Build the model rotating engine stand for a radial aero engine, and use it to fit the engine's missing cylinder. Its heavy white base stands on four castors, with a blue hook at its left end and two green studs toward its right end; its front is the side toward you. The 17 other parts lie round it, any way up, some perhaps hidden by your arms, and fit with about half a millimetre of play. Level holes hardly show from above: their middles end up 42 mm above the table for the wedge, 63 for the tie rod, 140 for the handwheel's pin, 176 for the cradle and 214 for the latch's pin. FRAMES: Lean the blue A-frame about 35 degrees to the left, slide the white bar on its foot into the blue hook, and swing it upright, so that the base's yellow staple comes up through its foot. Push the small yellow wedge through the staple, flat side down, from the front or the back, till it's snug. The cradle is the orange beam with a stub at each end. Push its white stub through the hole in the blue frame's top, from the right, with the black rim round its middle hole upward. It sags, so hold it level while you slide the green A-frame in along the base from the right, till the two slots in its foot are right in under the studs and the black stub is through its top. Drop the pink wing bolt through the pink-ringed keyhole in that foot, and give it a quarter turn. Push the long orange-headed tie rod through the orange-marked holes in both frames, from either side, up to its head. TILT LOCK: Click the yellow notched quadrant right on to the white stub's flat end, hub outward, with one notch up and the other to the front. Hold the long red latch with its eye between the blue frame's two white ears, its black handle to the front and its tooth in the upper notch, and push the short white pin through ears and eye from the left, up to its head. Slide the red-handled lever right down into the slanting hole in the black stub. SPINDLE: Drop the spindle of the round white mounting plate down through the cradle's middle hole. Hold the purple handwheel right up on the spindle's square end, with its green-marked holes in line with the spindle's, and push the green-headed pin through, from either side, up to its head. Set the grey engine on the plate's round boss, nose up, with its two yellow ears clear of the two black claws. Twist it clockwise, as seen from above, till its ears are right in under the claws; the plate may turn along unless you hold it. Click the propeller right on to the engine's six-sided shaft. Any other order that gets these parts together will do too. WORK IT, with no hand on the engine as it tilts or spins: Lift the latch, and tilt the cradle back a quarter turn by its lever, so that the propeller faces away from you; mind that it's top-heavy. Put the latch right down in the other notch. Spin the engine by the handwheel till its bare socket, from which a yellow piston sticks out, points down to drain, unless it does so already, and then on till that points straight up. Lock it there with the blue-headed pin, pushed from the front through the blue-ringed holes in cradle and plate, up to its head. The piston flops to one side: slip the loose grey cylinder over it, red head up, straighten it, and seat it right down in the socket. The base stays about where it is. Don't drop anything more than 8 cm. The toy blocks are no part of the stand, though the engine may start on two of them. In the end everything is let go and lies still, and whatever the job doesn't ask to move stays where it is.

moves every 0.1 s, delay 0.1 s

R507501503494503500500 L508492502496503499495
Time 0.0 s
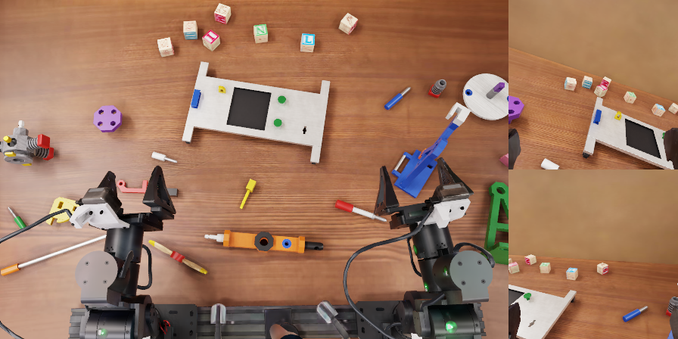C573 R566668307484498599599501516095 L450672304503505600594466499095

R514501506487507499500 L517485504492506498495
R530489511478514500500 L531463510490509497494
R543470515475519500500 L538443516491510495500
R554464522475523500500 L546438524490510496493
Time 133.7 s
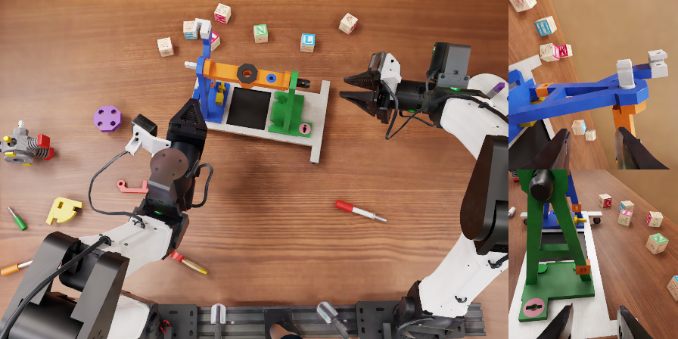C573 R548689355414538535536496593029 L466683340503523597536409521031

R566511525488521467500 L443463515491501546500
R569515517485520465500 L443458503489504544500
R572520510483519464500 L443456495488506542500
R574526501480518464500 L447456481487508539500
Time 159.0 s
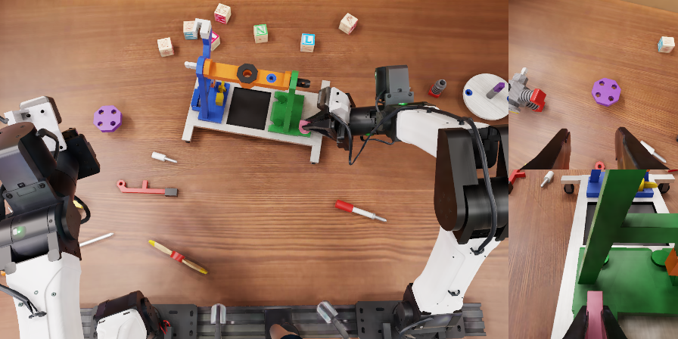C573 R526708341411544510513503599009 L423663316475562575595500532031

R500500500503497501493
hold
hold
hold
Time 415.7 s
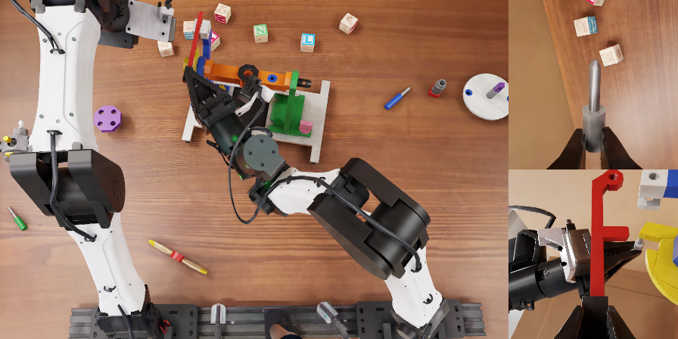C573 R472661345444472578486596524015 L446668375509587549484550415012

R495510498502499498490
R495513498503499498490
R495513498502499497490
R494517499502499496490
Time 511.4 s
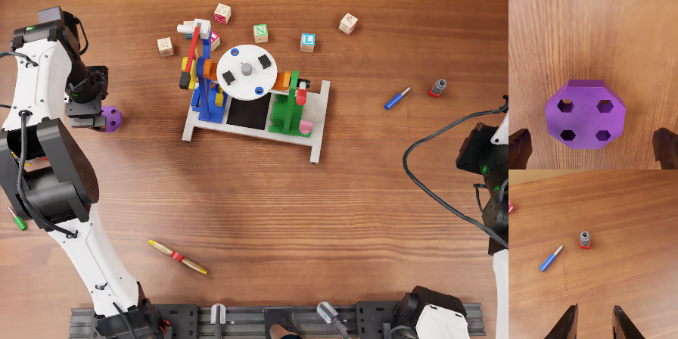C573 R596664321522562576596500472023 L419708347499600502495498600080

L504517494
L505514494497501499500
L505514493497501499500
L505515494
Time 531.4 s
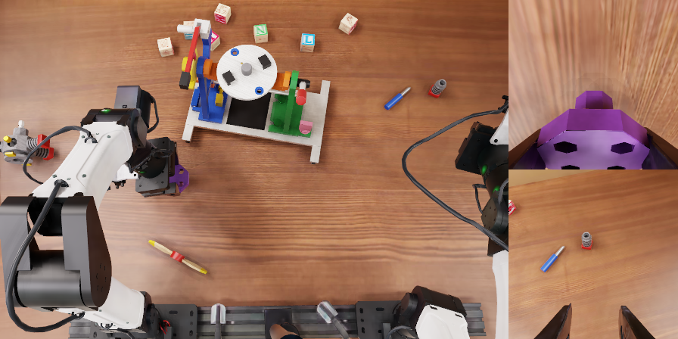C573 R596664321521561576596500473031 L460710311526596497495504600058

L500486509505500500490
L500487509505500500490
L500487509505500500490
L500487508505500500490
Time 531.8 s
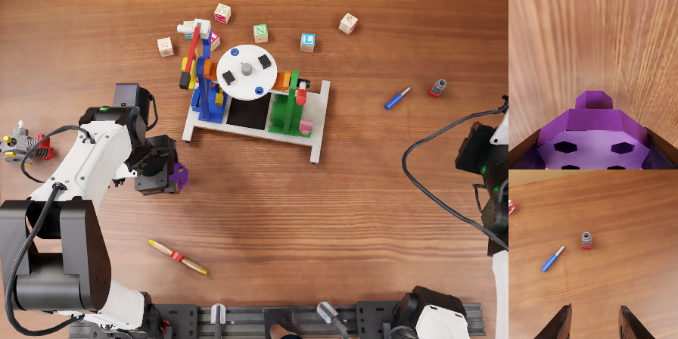C573 R596664321521561576596500473031 L460709312526597499495503600058

L500489507504500500490
L500493504
L500497502
hold
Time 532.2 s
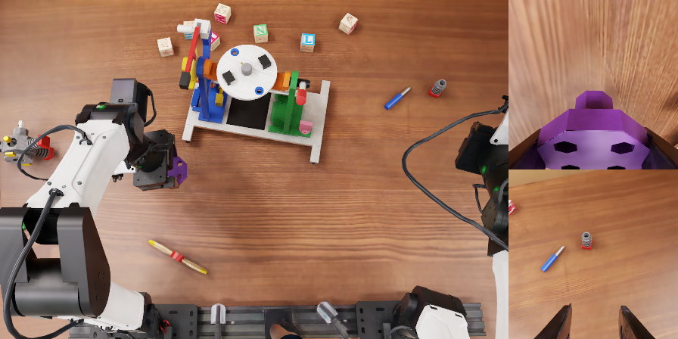C573 R596664321521561576596500473031 L460706313526597501495500600058

hold
hold
R491501504499499507500 L502490500503502503490
R482501508497498514500 L504480499507504506490
R468500515494500525500 L511470505519508512490
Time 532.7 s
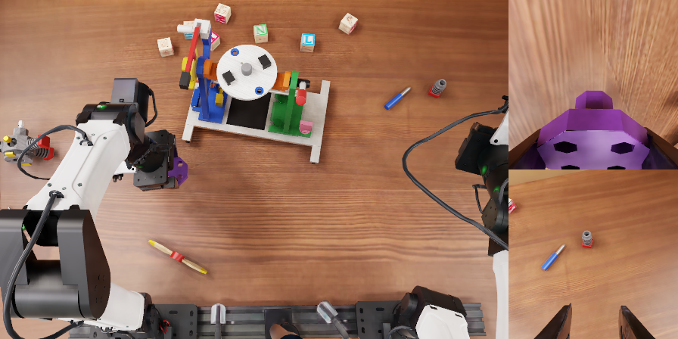C573 R595664321519564575596504473031 L461704313524597503498497600058

R454501520491500535500 L515466511529512518490
R445500520488503542500 L522471514535511520490
R441499518485506545500 L522479513536509521490
R437497515481509546500 L524483513536504517490
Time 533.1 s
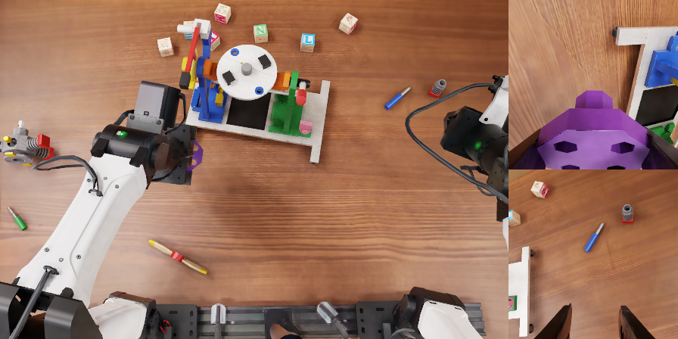C573 R580664325494577563589533469031 L473689320514590542518456588058

R436497513478511545500 L525483513536501514490
R435496509474513543500 L527480510535497508490
R435496505470515541500 L528479507534495505490
R436494501466516538500 L529478500533492499490
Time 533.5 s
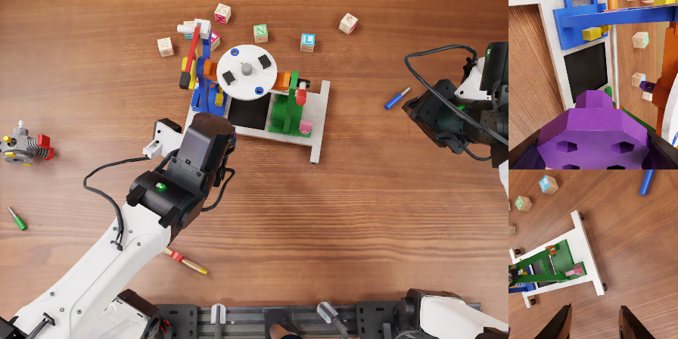C573 R561663328466584542566553447031 L489677325515561578524422557058

R437493499463517536500 L529479495532491494490
R438492497461518532500 L525483487529489489490
R438492495458519529500 L521488483525488487490
R441492493456519525500 L515502486518488488490
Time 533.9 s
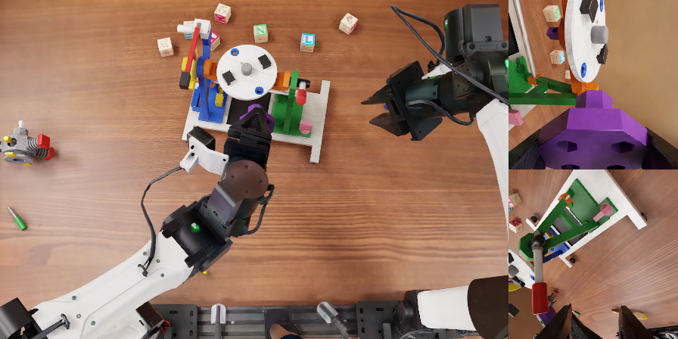C573 R543661326445582515540542418031 L506662323521519596502402519058

R445492492455518522500 L511512490512489489490
R453493493460516517500 L502519500505491495490
R459493494465514513500 L498521508501493500490
R469495494473511509500 L495519508499495503490
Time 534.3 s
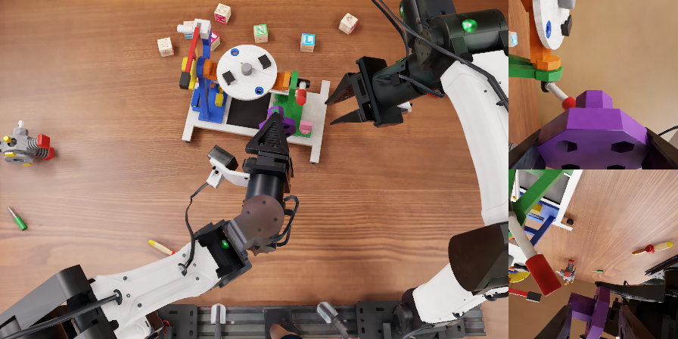C573 R529658324432573493520510403031 L511661321516503599486401506058

R476497495479508507500 L495517506498497504490
R485500497485505504500 L495513504499498503490
R490502498490502503500 L496512503499498503490
R492504499493501502500 L495512503499498503490
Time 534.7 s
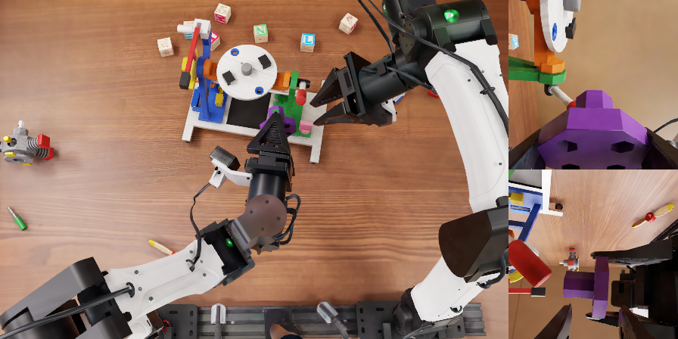C573 R524656323429569488513496401031 L511662322515503599486401505058

R493504499495500502500 L495513503498498504490
R494505499496500501500 L495511503498498504490
R494505499496499501500 L495509502499498503490
R495504499497499501500 L496507501
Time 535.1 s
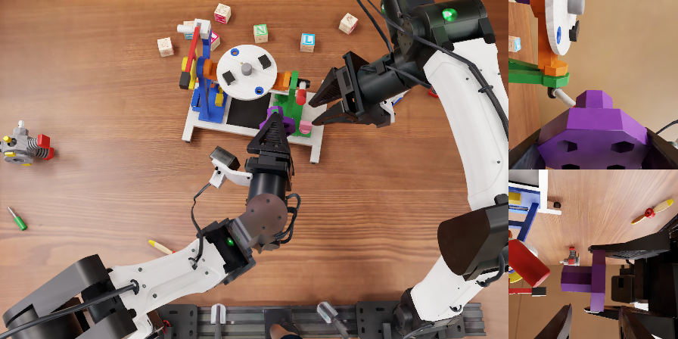C573 R523656323428568487513495401031 L511664322514505599488401506058

R497503500 L498504500
hold
hold
hold
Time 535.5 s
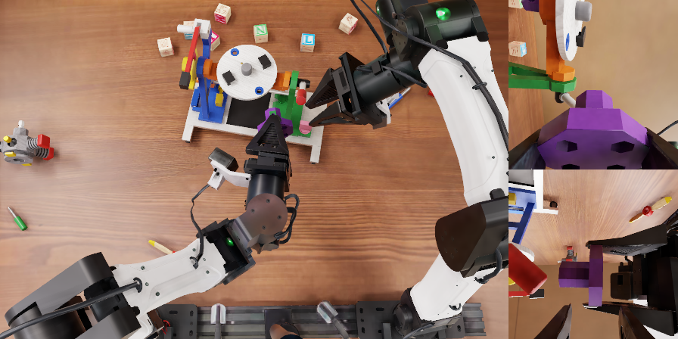C573 R523657323428567485514493401031 L510665322513505599489401507058

R494508499500500499500
R489514498
R490514496
R493513493497501498500
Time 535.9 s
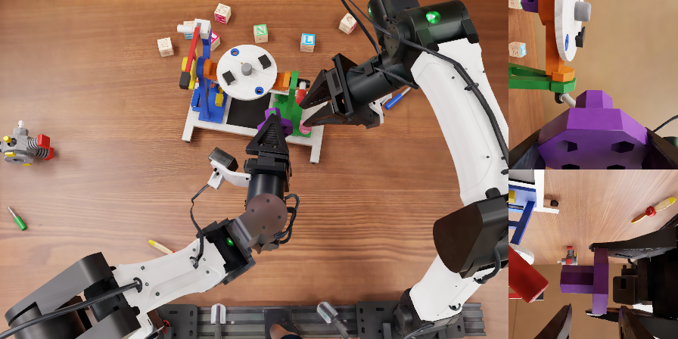C573 R519661323428567484515492401031 L510665322513505599490401507058

R494510495
R494510494
R495507494
R497505494
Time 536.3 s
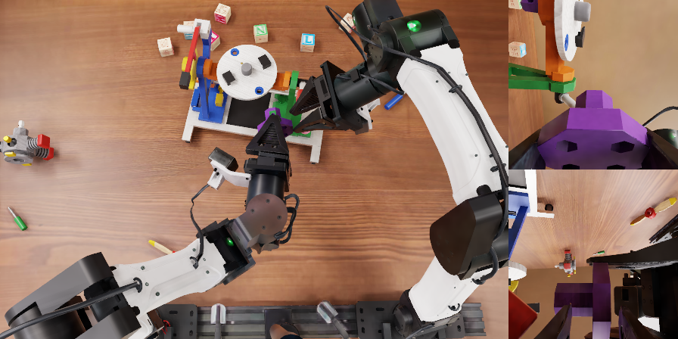C573 R516664322428567483514490402031 L510665322513505599490401507058

R497504494
R499502495
R499501494
R499501495503501498500
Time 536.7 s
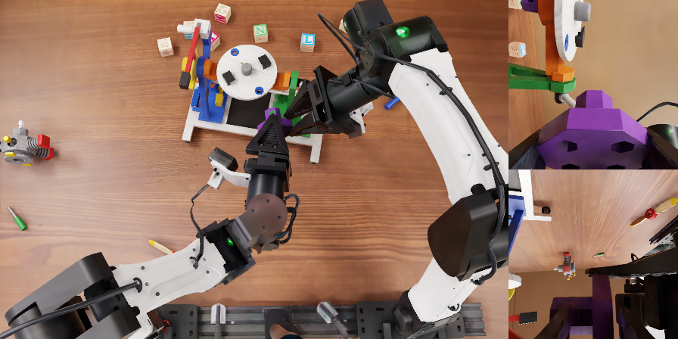C573 R514666322428567483514490402031 L510665322513505599490401507058

R500500494503501498500
R502498495502501498500
R503498495
R503498495
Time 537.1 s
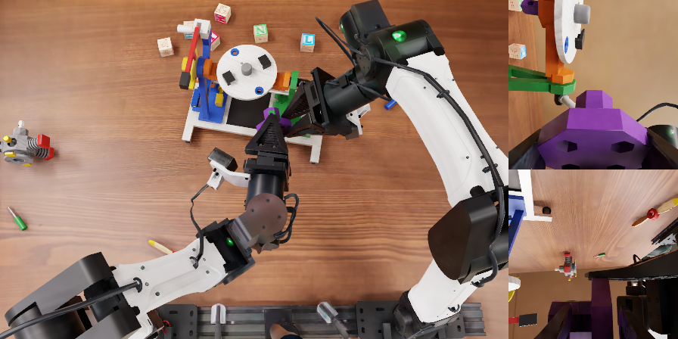C573 R513667322428567483513490401031 L510665322512505599490401506058

R503498495503500498500
R503498495503500498500
R503498497
R502499499
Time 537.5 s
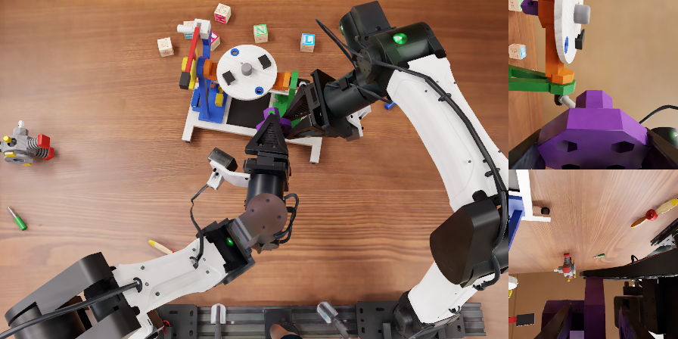C573 R514666320429568484513491401031 L510665322512505599490401506058

R502501500
R501502501
hold
hold
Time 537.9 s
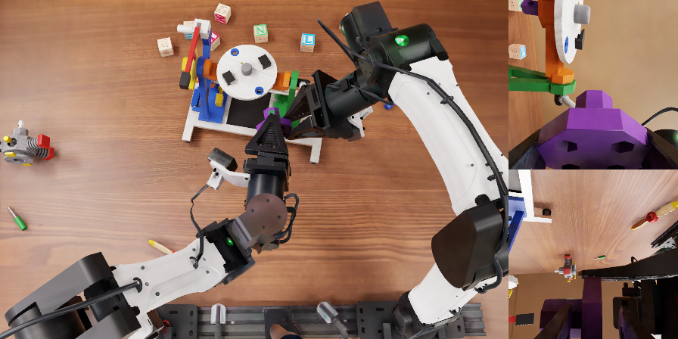C573 R514666320429569485513492401031 L510665322512505599490401506058

hold
hold
R501499500500500501470
R502498501500500502470
R502498500499500502489
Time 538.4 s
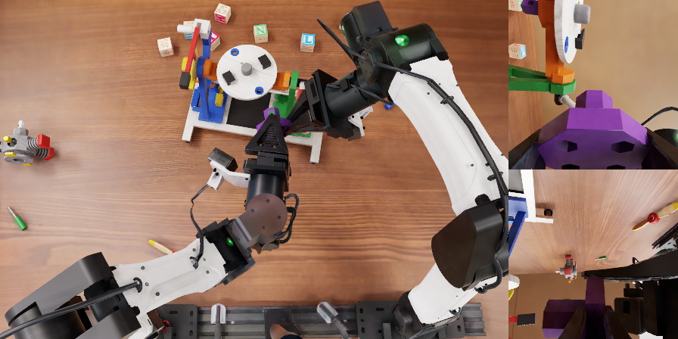C573 R514666321429569485513492401012 L510665322512505599490401506058

R502498500499500502489
R501498500499500502489
R501498500
R501498500
R502498500
R500498500
R500498500
R500498500
R500498500
R499498500
R499498500
hold
R499498500
R499498500
R499499500 L499501501500500500514
R498499500 L499501501500500500512
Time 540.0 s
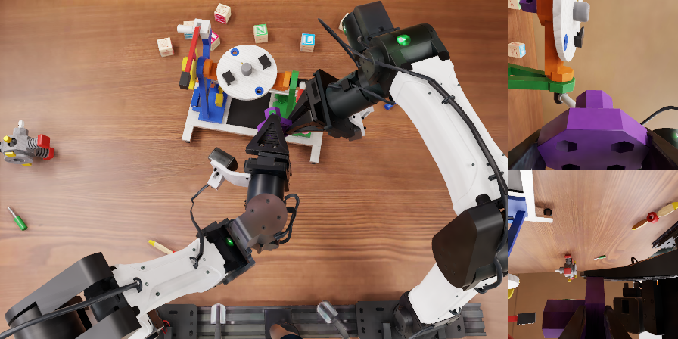C573 R514666321429568485513492401012 L510665322513505599490401506061

L499501500500500500508
R501503502
R501503502
R501503502
R501503502 L498502493
R501503502 L498502486
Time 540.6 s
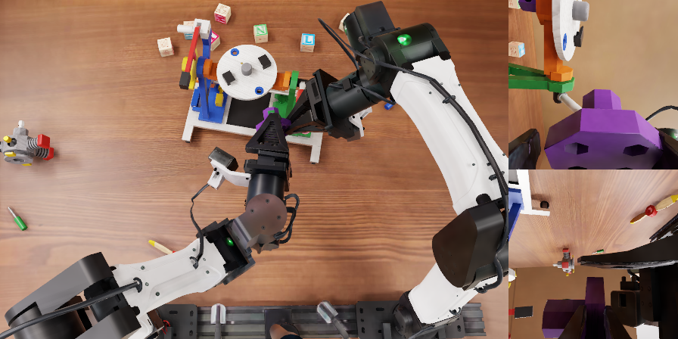C573 R514665320427566484514492401012 L510665322513505599489401506069

R502503502 L497502481
R501502501 L496500479
L496499480
L495499483
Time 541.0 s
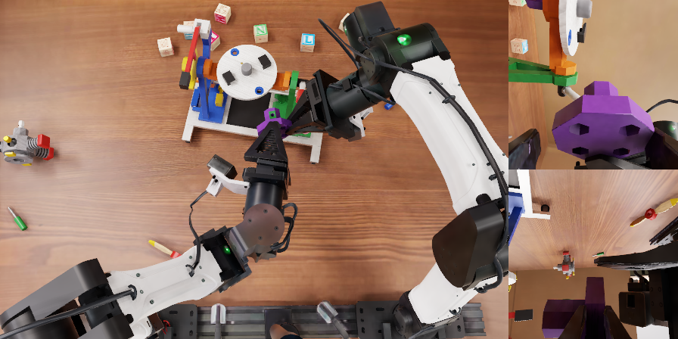C573 R514666320428567484514492401012 L510665318515505599490401506069

L495499488
L495499489
L496498488
L496498487
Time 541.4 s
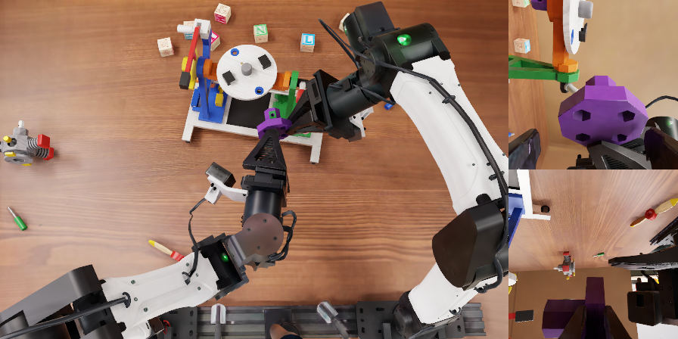C573 R514666320428568484514491401012 L509666315514505599490401506069

L496497487
L496498489
L496498491
L496499493
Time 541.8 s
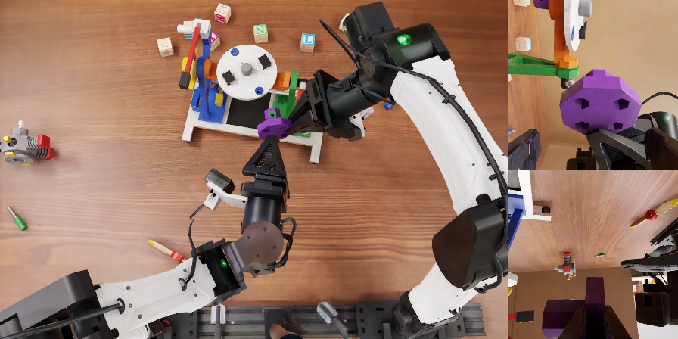C573 R514666320428568484513491401012 L509665313514505599490401506069

L497499494
L497499495
L498499495
L498499495
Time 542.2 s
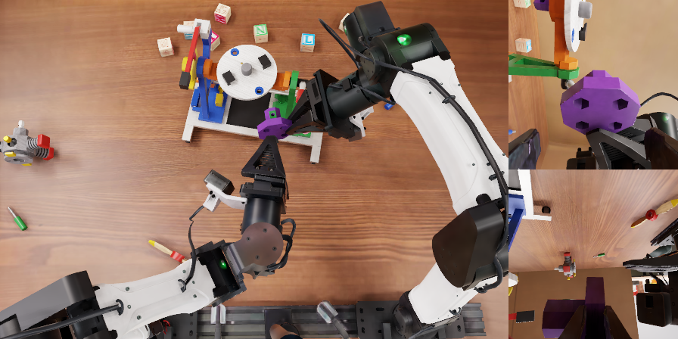C573 R514666320428568484513491401012 L509665312514505599490401506069

L498499496
L498499498
hold
hold
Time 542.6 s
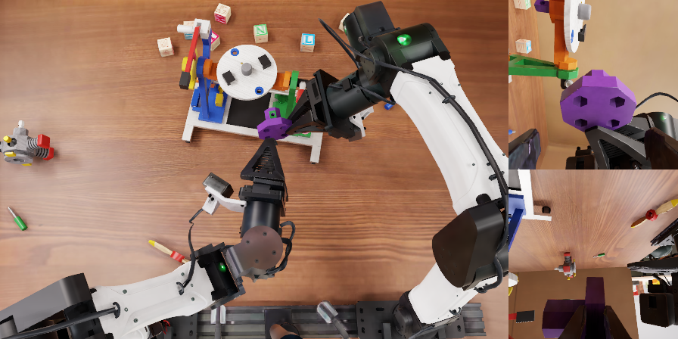C573 R514666320428568484513491401012 L508665312513504599490401506069

hold
hold
L487497499499499503500
L474495498499498505500
L454493508499495512491
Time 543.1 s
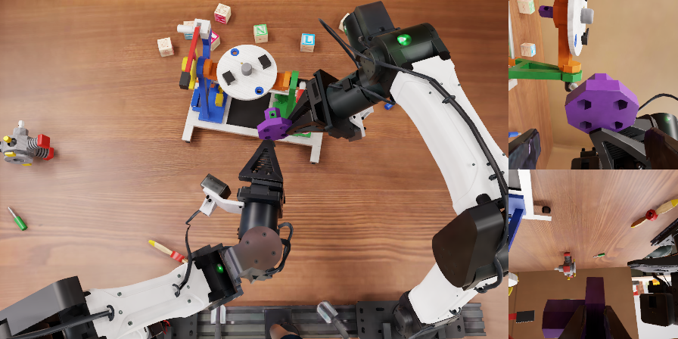C573 R514666320428568484513491401012 L505665310512507599493401508069

L442497520498492521491
L437504529496492530491
L440508531494493534495
L441513530490495537494
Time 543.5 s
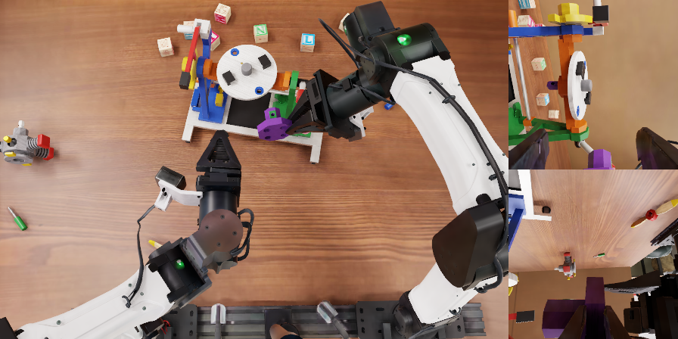C573 R514666320428568484513491401012 L481665318494512599515402513056

L441516527487497538495
L440516522485499537493
L440516519483500535495
L439518513480501533493
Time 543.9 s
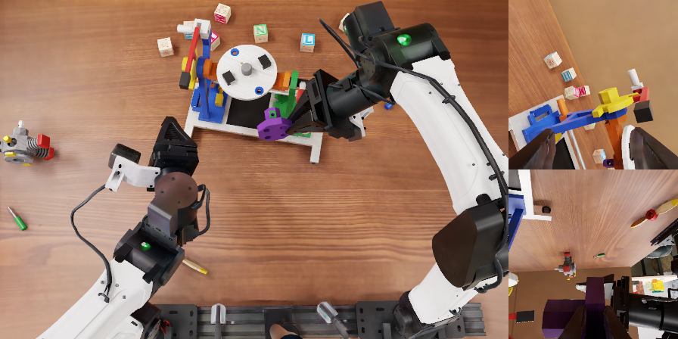C573 R514666320428568484513491401012 L457672324475525594545417534048

L438519509479502531495
L437517503479503528493
L437517498478504525495
L438520490476506522494
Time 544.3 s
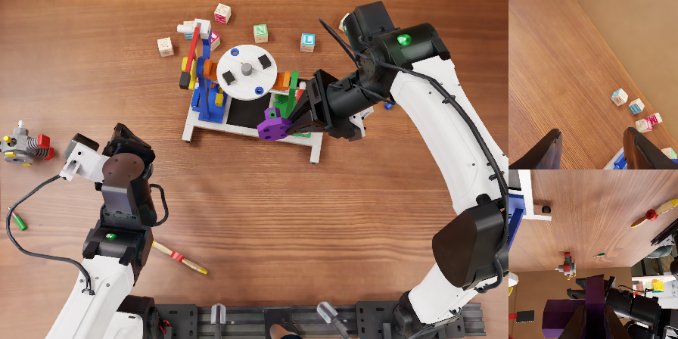C573 R514666320428568484513491401012 L432681322459540582560444557039

L439521486475507520500
L441521479476508517500
L443521474477509514500
L446522466478510511500
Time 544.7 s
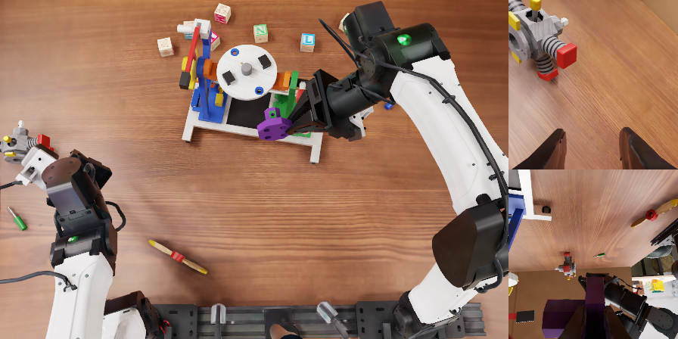C573 R514666320428568484513491401012 L409691311450555567564472572036

L450525461478511509500
L457527456481512507500
L462529453482513505500
L473531457486513503500
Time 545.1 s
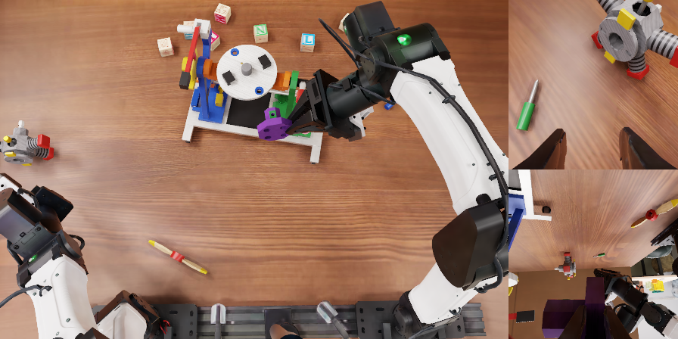C573 R514666320428568484513491401012 L390700293446566552564492576036

L481531464489513502500
L488524481494512501500
L491518494497511501500
L496510501499509501500
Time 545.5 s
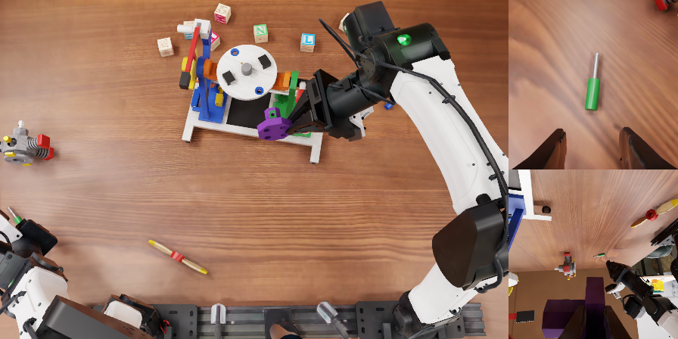C573 R514666320428568484513491401012 L385709283450572548569499573036

L499505502500506501500
L499501502501504501500
L498501501501503500500
L499501501501503500500
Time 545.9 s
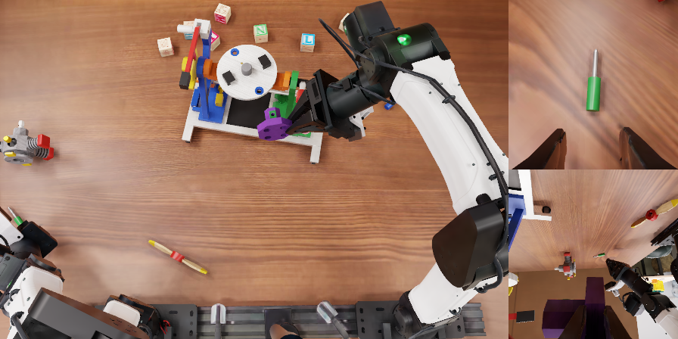C573 R514666320428568484513491401012 L385711283451572549571500571036

L498500501502503500500
L498499502
hold
hold
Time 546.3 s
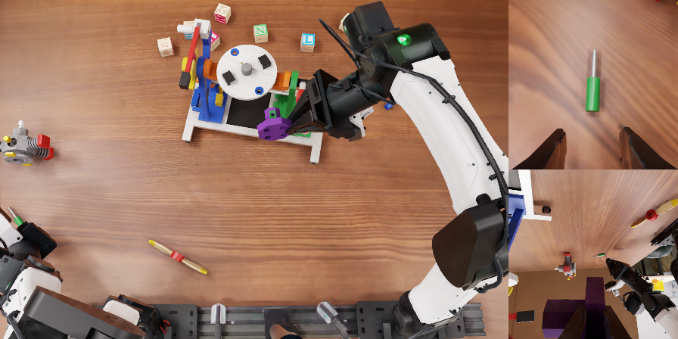C573 R514666320428568484513491401012 L385711283452571551573499569036

hold
hold
hold
L493506505
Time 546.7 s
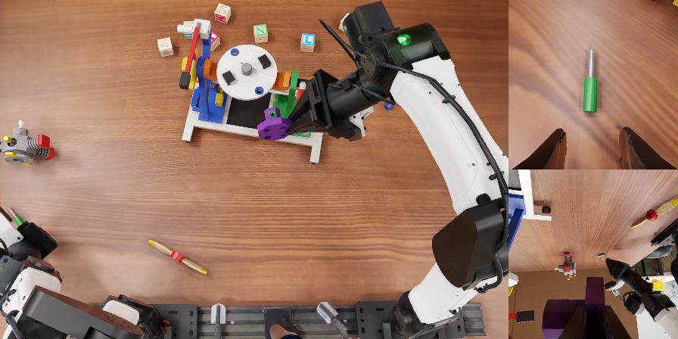C573 R514666320428568484513491401012 L385711283453571552573499568036

L489511509
L491513509
L491509510499499500495
L490504511500499501495
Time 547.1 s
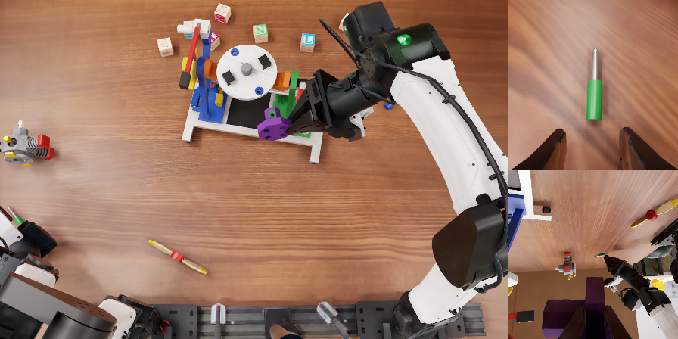C573 R514666320428568484513491401012 L382716285453572552573499568034

L490503511
L491503509
L492501507
L492500506
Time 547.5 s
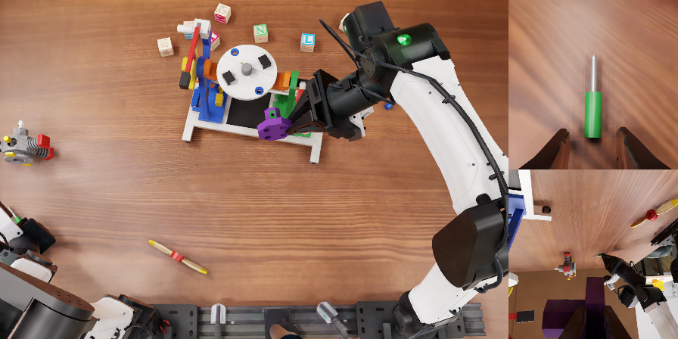C573 R514666320428568484513491401012 L380718287453571552574499568032

L492501507
L491502508
L493502508
L495500506
